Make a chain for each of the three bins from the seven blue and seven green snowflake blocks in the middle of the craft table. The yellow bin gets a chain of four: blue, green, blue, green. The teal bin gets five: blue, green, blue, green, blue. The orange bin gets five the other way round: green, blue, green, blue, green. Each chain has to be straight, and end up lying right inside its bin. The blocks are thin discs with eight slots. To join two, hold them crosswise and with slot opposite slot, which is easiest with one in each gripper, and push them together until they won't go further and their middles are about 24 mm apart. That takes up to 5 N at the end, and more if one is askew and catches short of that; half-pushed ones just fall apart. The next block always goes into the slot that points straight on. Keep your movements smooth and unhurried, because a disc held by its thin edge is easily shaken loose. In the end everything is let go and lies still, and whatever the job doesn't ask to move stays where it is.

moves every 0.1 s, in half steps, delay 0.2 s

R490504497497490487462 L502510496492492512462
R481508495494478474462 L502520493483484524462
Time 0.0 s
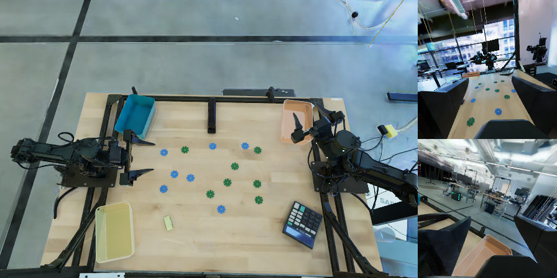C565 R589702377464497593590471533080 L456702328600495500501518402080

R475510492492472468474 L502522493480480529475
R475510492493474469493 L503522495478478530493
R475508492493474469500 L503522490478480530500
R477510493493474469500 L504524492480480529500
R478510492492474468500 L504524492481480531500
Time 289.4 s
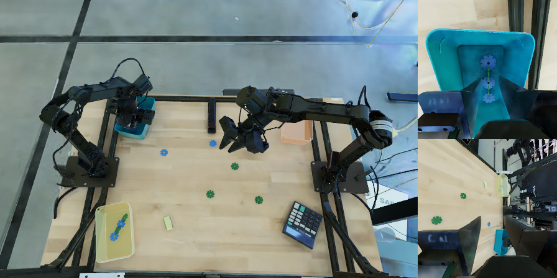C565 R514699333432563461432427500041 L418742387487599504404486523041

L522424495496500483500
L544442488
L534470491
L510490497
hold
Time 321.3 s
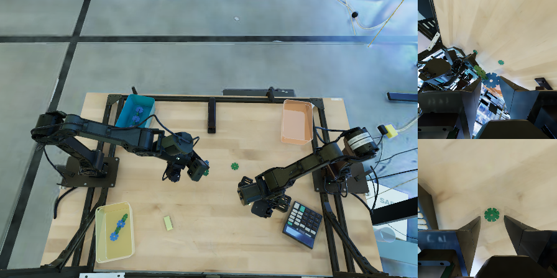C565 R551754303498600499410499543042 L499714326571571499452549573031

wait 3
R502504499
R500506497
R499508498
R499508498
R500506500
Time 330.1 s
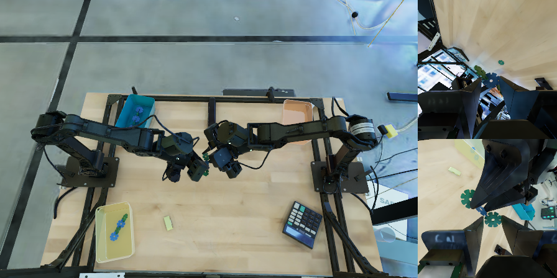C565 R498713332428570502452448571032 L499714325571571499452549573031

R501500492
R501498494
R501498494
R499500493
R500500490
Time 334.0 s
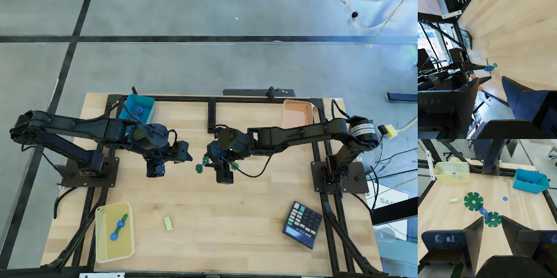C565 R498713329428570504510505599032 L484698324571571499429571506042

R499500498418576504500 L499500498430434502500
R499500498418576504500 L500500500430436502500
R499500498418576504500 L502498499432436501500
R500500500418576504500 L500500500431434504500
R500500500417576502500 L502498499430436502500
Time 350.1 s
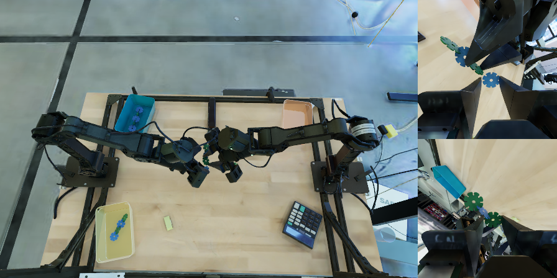C565 R499714330430572503549550429032 L499714321571571498548450428031

L499500506
L499500506
L499502506
L501500507
L500500510
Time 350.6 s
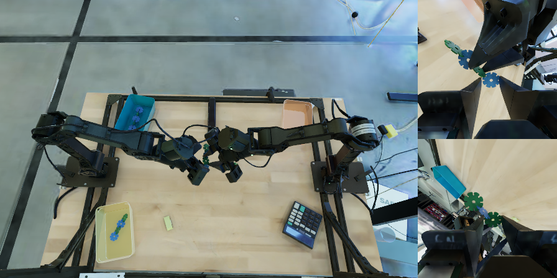C565 R499714330430572503549550429032 L499714322570571498548450428031

L499500508
L501500507
L500500510
L499500508
L500500510
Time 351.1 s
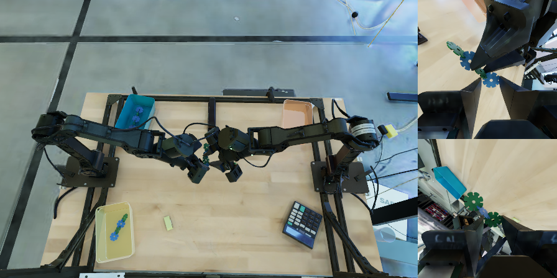C565 R499714331430572504548551429032 L499714324570571497547450428031

L500500513
L500500513
R499498496 L499500508
L499500506
L501500504
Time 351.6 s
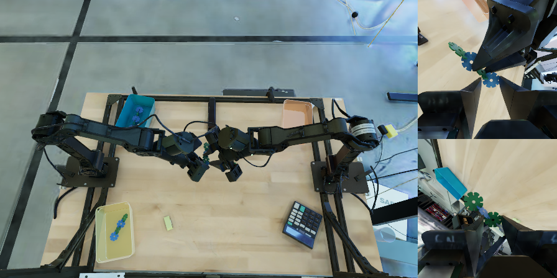C565 R499714332430572505548551428032 L499714325570571496547450427031

L502500506
L501498504
L499500506
L501500507
L501500507
L499500506
R501500504500498500514 L499500506
R500502510499498498511 L502500506
R506498508497500500506 L502498506
R509492505
R528476503
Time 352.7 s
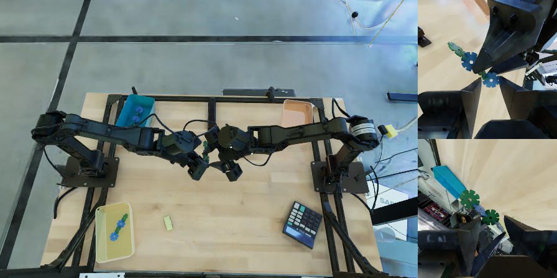C565 R499714332430572502549550428042 L499714326571571498548450428031

R544460501
R560446501
R567440500
R571436499
R570436501
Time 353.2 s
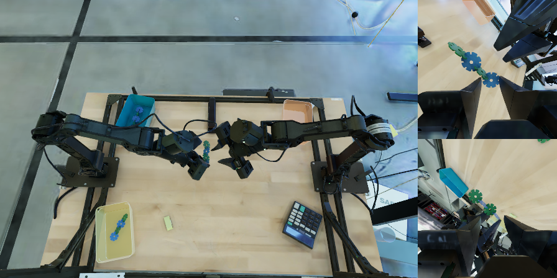C565 R510703331430571502549550428042 L499713326571571498548450428031

R542464502
R514490504
R501502504
hold
hold
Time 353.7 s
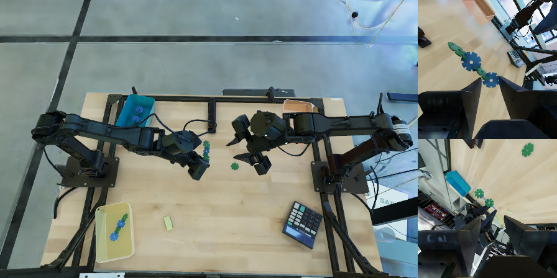C565 R519695331430571502549550428042 L499714326571571498548450428031

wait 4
R500502500530472499500 L500502500533532499500
R500500500560444498500 L500500500566562496500
R500500500574430497500 L500500500582578496500
R500498500574432497500 L499500498582576496500
R500498500572432497500 L500500500580576498500
R500500500573432498500 L500500500583576498500
R499500498573432498500 L501498502582576496500
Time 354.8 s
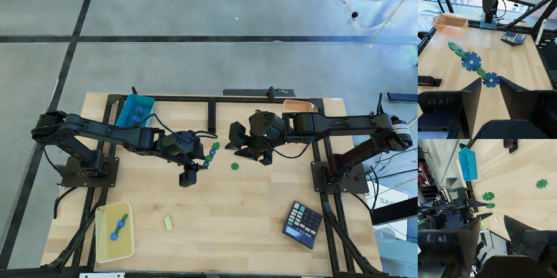C565 R519694331430571504571570499042 L499714325570571498490507401031

R500498500573432498500 L500500500582576496500
R500498500574430497500 L500498500582578496500
R498498501573432495500 L500500500583576498500
R500500500572432497500 L500498500583576498500
R499500498573432498500 L500500500582576496500
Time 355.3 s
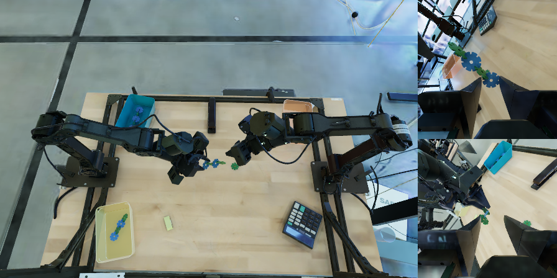C565 R518693331429570504547544577042 L499714325570571498436562455031

R500500500573432498500 L500498500582578496500
R500498500574432497500 L500500500583576498500
R499496498573430498500 L500500500582576496500
R500498500572430497500 L500498500582576496500
R500498500543460499500 L500500500548546500500
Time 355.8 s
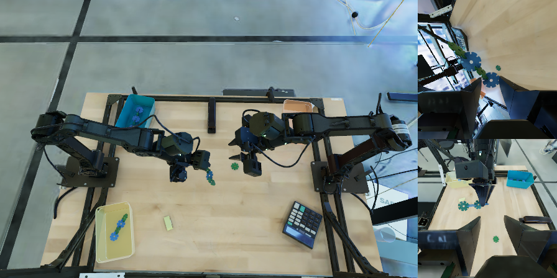C565 R518694330428569504490485598042 L499714325571571499439562549031

R500498500516488500500 L500498500516516500500
hold
hold
hold
hold
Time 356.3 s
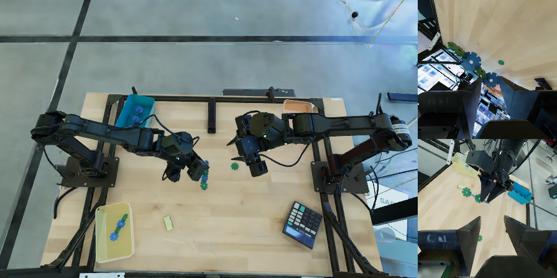C565 R518694329428569503473467591042 L499714325571571499452549573031

R498512501499500496500
R492552509498502481500
R490604516498504463500
R495648522499506447500
R508672527496508437500
R525680528493508434500
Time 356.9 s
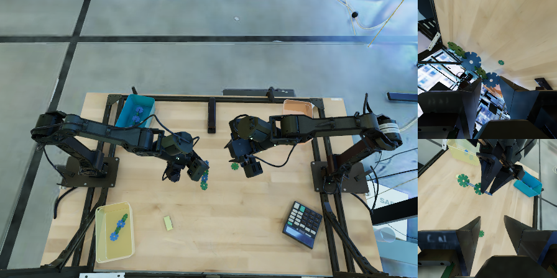C565 R517711332445583504469475592042 L499714325571571499452549573031

R541670526493508437500
R547648521493506444500
R547614514494506454500
R531568506495504471500
R512528503498502488500
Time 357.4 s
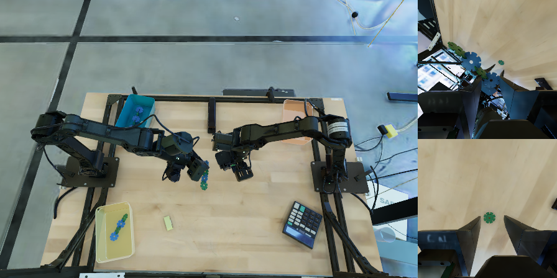C565 R526751338493600501467497594042 L499714325571571499452549573031

R503506500
hold
hold
hold
hold
